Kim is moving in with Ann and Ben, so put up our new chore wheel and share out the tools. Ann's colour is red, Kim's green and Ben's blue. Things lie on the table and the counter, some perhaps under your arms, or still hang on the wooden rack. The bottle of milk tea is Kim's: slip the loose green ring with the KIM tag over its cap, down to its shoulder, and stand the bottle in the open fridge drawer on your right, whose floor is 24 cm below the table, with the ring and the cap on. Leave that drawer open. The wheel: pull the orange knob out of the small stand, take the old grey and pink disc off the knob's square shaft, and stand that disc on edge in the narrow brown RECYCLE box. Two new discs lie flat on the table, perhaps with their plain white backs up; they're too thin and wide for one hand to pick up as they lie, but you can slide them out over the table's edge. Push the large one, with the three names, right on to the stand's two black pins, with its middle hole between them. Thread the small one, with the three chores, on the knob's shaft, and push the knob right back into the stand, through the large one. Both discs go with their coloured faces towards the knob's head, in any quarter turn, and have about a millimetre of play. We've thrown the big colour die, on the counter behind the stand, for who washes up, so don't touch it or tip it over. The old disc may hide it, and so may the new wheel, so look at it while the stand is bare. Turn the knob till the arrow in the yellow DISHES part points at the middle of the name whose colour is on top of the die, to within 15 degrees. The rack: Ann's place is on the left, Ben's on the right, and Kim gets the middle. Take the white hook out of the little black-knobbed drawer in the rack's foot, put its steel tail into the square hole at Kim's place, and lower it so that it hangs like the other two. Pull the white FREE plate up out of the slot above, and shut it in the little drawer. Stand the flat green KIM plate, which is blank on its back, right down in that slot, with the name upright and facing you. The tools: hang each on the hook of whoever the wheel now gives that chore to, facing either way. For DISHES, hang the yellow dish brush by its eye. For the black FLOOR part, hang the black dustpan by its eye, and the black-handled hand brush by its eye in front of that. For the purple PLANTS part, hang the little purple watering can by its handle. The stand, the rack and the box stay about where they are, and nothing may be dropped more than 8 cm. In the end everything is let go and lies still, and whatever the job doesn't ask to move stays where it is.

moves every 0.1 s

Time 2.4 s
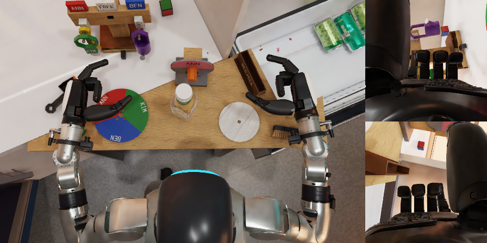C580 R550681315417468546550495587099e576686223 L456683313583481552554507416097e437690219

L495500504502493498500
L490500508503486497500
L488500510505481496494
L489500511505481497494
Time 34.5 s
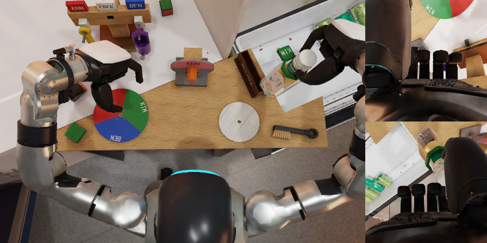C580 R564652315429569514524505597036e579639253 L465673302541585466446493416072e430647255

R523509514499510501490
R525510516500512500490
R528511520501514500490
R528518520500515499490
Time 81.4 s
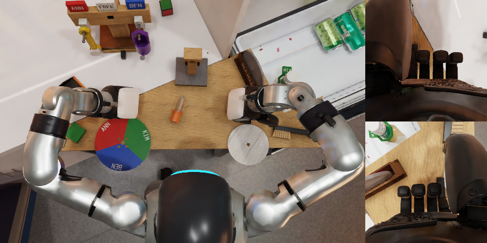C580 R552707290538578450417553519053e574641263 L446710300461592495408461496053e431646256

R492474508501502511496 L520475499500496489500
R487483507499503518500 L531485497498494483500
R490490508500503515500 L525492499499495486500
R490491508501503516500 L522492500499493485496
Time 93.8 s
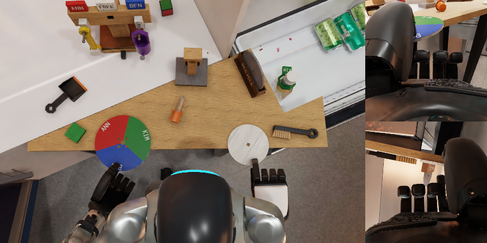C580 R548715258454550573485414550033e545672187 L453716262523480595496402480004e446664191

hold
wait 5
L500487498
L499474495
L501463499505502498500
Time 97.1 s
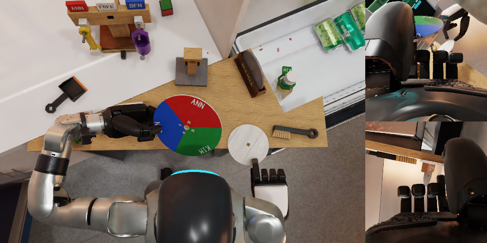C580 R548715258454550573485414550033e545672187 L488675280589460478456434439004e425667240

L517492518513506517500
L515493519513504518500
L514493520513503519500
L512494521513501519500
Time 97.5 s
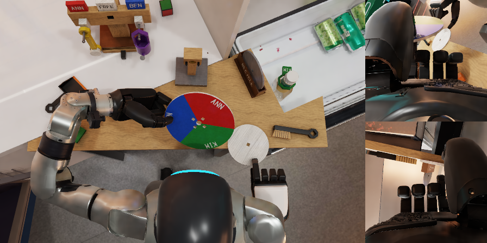C580 R548715258454550573485414550033e545672187 L494672285593484466464436432004e427663251

L511494522513500519500
L509494523513499519500
L508493524513499520500
L506494524513499520500
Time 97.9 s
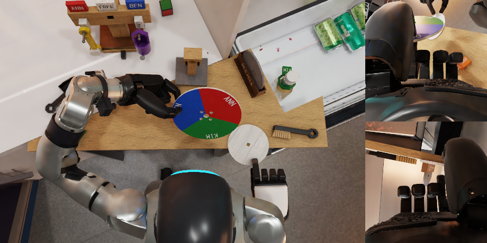C580 R548715258454550573485414550033e545672187 L498671291592510462475439425004e432657261

L504495524514499520500
L502496526515498519500
L502495526515498519500
L501495526516499519500
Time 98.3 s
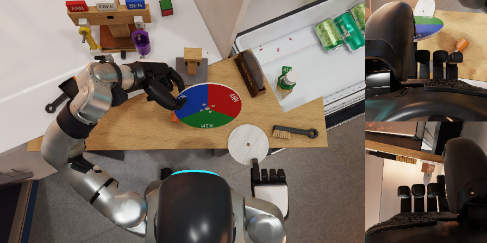C580 R548715258454550573485414550033e545672187 L500671296585536462486445417004e438649267

L499495526517500519500
L498496527518501519500
L498495527519502518500
L497495527520503517500
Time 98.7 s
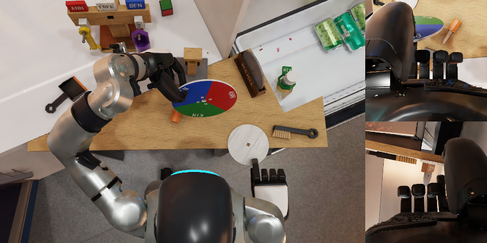C580 R548715258454550573485414550033e545672187 L499674302573559465493456411004e443643270

L496495526520504517500
L496494525520505515500
L496493523519505512500
L496491521517504510500
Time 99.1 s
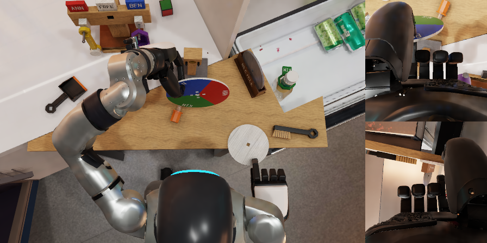C580 R548715258454550573485414550033e545672187 L497677307559575469492467406004e446641272

L498488517514502506500
L499487516514502505500
L499487517515503504500
L498488518515504505500
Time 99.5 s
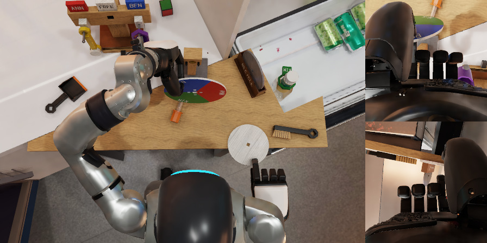C580 R548715258454550573485414550033e545672187 L497679309552581471489473404004e447641272

L497488519515504506500
L497487518514502505500
L499485515512501502500
L501483513510500500500
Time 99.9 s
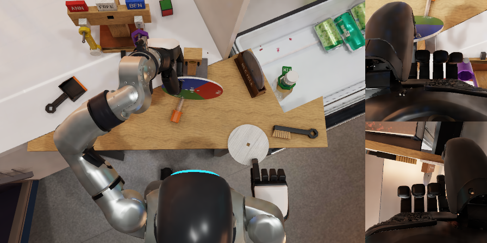C580 R548715258454550573485414550033e545672187 L496680310546585474486477404004e447641272

L501483512509499499500
L500482512509499499500
L500482512509499499500
L500485510507499499500
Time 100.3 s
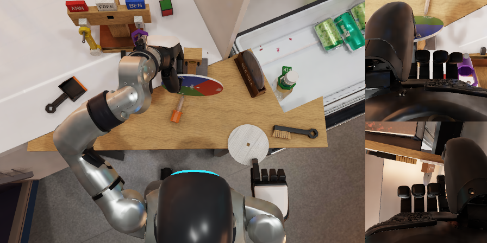C580 R548715258454550573485414550033e545672187 L496678312546586478486482403004e447640272

L501489507505499499500
L501494504
L501497501
hold
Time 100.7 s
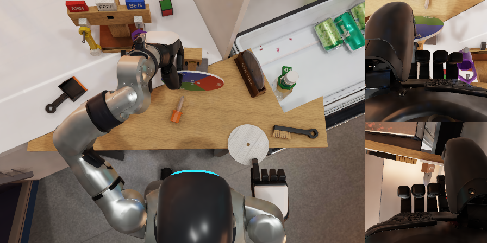C580 R548715258454550573485414550033e545672187 L496676314547586481487485402004e447640272

hold
hold
hold
L500500507499499501500
L499499512498498501500
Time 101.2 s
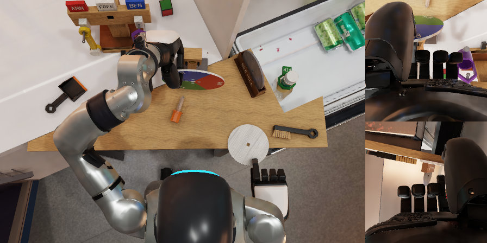C580 R548715258454550573485414550033e545672187 L496675315547586481488485402004e448640272

L498500513498498501500
L497502511497498501500
L498503509
L498503508
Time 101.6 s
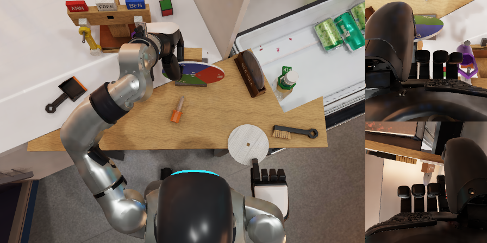C580 R548715258454550573485414550033e545672187 L496675319548586481490484402004e451639273

L498502506499499501500
L499503506
L499503506
L499503507
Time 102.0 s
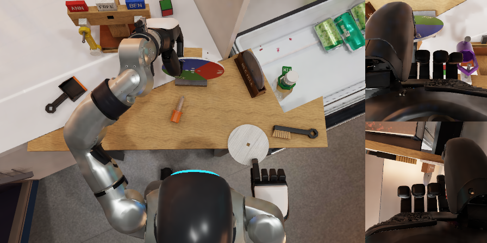C580 R548715258454550573485414550033e545672187 L496675322548586481491484402004e452639274

L499503504
L499503501
L499503499
L499503498
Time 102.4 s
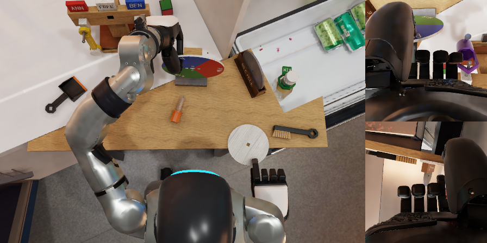C580 R548715258454550573485414550033e545672187 L496675323548586481491484402004e453639275

L499503499
L499503499
L499502499
hold
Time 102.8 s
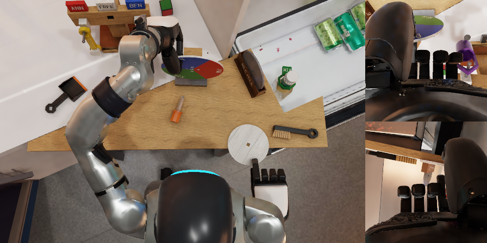C580 R548715258454550573485414550033e545672187 L496675322547586481490483402004e453639275

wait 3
L500501501499499500500
L500501502499498499500
L500501505
L501500507
L501500507
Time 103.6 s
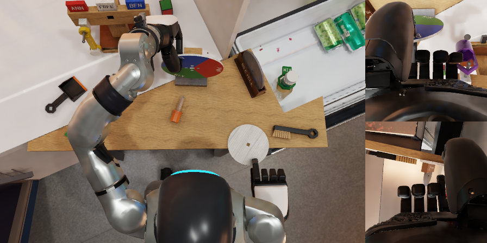C580 R548715258454550573485414550033e545672187 L496675324548585480492482402004e454640275

L500500507
L500501507
L500501506
L500501504
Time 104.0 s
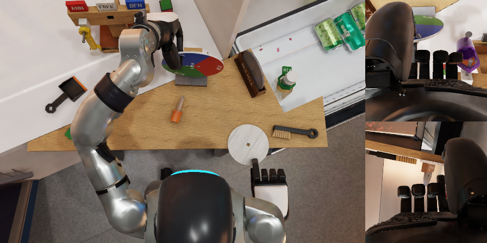C580 R548715258454550573485414550033e545672187 L496675325548585480492482402004e455640276

L499500503
L500500502
L500500502
L500500502
hold
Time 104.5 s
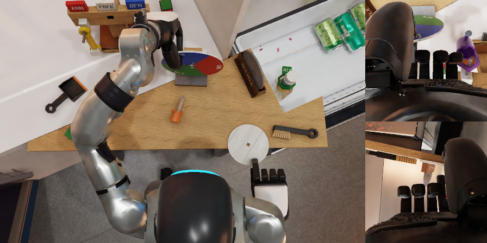C580 R548715258454550573485414550033e545672187 L496675326548585480492482402004e455640276

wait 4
L500500501500499501500
L500501503500498501500
L500501502
hold
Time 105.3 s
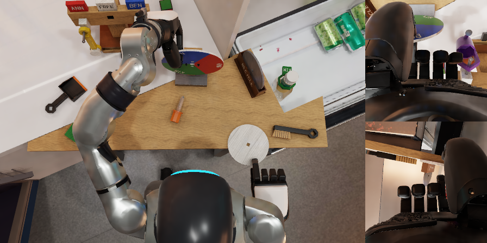C580 R548715258454550573485414550033e545672187 L496676326548586481494482402004e456640276

hold
hold
L500500500500500500528
L500500500500500500528
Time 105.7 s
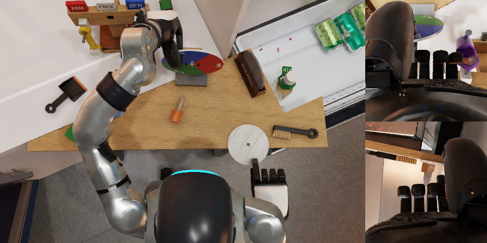C580 R548715258454550573485414550033e545672187 L496676326548586482494482402013e456640276

L500500500500500500517
L500500500500500500505
L500499500
L500499500
L501499499
L501499499
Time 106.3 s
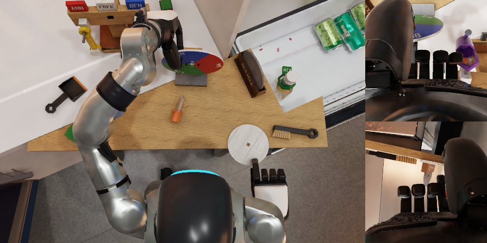C580 R548715258454550573485414550033e545672187 L496676326548586482494482402020e456640276

L501499500
L500500500
L500500500
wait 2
L493487500
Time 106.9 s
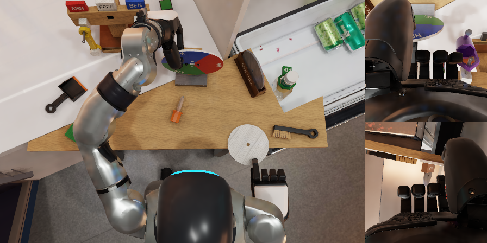C580 R548715258454550573485414550033e545672187 L496675326548586482494482402020e456639276

L486475500
L480466501
L477467501500500501500
L483479500504506504500
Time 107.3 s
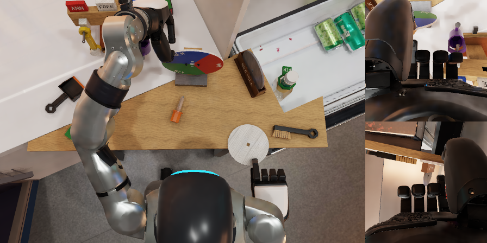C580 R548715258454550573485414550033e545672187 L490663327548586483493484401020e457635274

L490491500507513507500
L497499498509518508500
L501501499511520508500
L502502499512520507500
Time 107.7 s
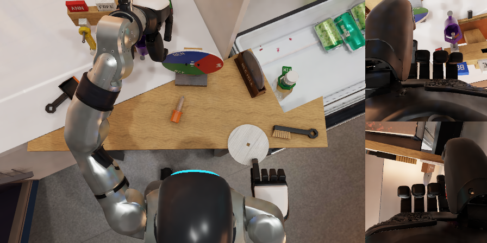C580 R548715258454550573485414550033e545672187 L487662327536592485475494403020e454635273

L504502499512520506500
L505501498512521504500
L505501498513521503500
L505500497513521502500
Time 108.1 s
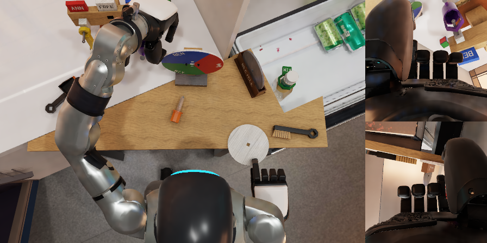C580 R548715258454550573485414550032e545672187 L487663327527596491454505411020e448637271

L507499496513521501500
L507498495513521500505
L506498495514522499505
L506497494514522498506
